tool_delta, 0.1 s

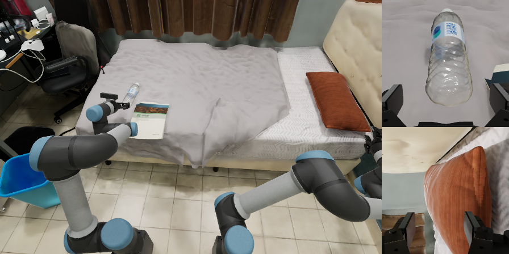R 911 847 673, 25 18 95, -6 98 -17, 49. L -426 906 961, 17 53 83, 98 0 -20, 85. Camera 1475, 0 76 65, 100 0 0

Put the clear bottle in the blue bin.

R500500500500500500499 L493502526499500501501
